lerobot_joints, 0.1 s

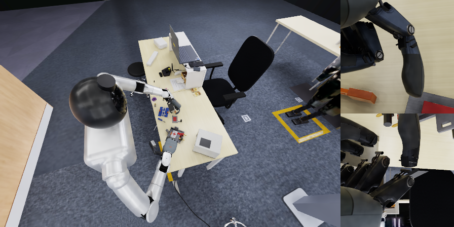R joints -14 -35 53 -109 44 6 -7, 269 -103 120, 6 44 -90, 58 72 39, 34, tips 22 90 50, 6 150 132, -22 87 78, -43 102 82, -63 120 75. L joints -47 17 -52 -44 -18 -32 -17, 445 170 65, -38 -37 -85, -87 45 19, 31, tips 20 -59 62, 15 -137 137, -18 -101 59, -38 -117 63, -56 -130 67. Camera 177 -462 1081, 19 52 -83, 94 -34 0
{"right_j1.pos": -13.9, "right_j2.pos": -35.3, "right_j3.pos": 52.8, "right_j4.pos": -109.1, "right_j5.pos": 43.8, "right_j6.pos": 6.3, "right_j7.pos": -7.4, "right_grip.pos": 33, "right_thumb_x.pos": 21.8, "right_thumb_y.pos": 90.0, "right_thumb_z.pos": 50.3, "right_index_x.pos": 6.5, "right_index_y.pos": 149.6, "right_index_z.pos": 132.1, "right_middle_x.pos": -22.4, "right_middle_y.pos": 86.5, "right_middle_z.pos": 78.2, "right_ring_x.pos": -43.2, "right_ring_y.pos": 102.2, "right_ring_z.pos": 81.5, "right_little_x.pos": -62.8, "right_little_y.pos": 119.5, "right_little_z.pos": 75.4, "left_j1.pos": -47.3, "left_j2.pos": 16.8, "left_j3.pos": -52.4, "left_j4.pos": -44.5, "left_j5.pos": -18.2, "left_j6.pos": -32.2, "left_j7.pos": -16.6, "left_grip.pos": 30, "left_thumb_x.pos": 20.0, "left_thumb_y.pos": -59.0, "left_thumb_z.pos": 61.7, "left_index_x.pos": 14.7, "left_index_y.pos": -136.7, "left_index_z.pos": 136.8, "left_middle_x.pos": -18.1, "left_middle_y.pos": -101.5, "left_middle_z.pos": 58.8, "left_ring_x.pos": -37.5, "left_ring_y.pos": -117.3, "left_ring_z.pos": 63.5, "left_little_x.pos": -55.6, "left_little_y.pos": -129.6, "left_little_z.pos": 67.2}

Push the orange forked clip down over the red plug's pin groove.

{"right_j1.pos": -13.9, "right_j2.pos": -35.4, "right_j3.pos": 52.8, "right_j4.pos": -109.1, "right_j5.pos": 43.8, "right_j6.pos": 6.3, "right_j7.pos": -7.4, "right_grip.pos": 41, "right_thumb_x.pos": 21.7, "right_thumb_y.pos": 90.9, "right_thumb_z.pos": 49.7, "right_index_x.pos": 6.4, "right_index_y.pos": 149.2, "right_index_z.pos": 132.0, "right_middle_x.pos": -22.4, "right_middle_y.pos": 86.5, "right_middle_z.pos": 78.1, "right_ring_x.pos": -43.2, "right_ring_y.pos": 102.2, "right_ring_z.pos": 81.5, "right_little_x.pos": -62.8, "right_little_y.pos": 119.5, "right_little_z.pos": 75.3, "left_j1.pos": -47.1, "left_j2.pos": 17.0, "left_j3.pos": -52.0, "left_j4.pos": -43.7, "left_j5.pos": -17.8, "left_j6.pos": -32.0, "left_j7.pos": -16.2, "left_grip.pos": 33, "left_thumb_x.pos": 20.1, "left_thumb_y.pos": -59.4, "left_thumb_z.pos": 62.5, "left_index_x.pos": 14.7, "left_index_y.pos": -136.4, "left_index_z.pos": 136.7, "left_middle_x.pos": -18.1, "left_middle_y.pos": -101.5, "left_middle_z.pos": 58.8, "left_ring_x.pos": -37.5, "left_ring_y.pos": -117.3, "left_ring_z.pos": 63.5, "left_little_x.pos": -55.6, "left_little_y.pos": -129.6, "left_little_z.pos": 67.2}
